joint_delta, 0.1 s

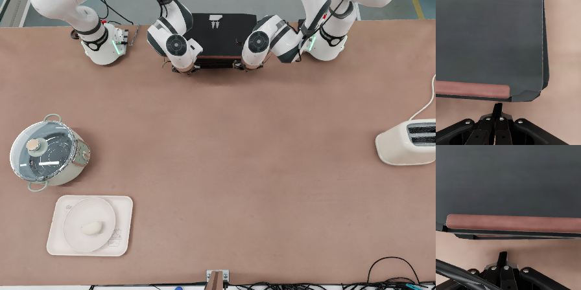R joints 43 20 23 -143 23 149 -137, 117 -123 22, -36 0 -93, -2 100 0, 0. L joints -25 18 -38 -149 -18 152 132, 112 151 31, -38 -1 -93, -2 100 0, 1. Camera 854 30 1052, -34 -1 -94, 1 100 -2

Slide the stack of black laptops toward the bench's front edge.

R473421491524485386503542 L546411480528469384532541
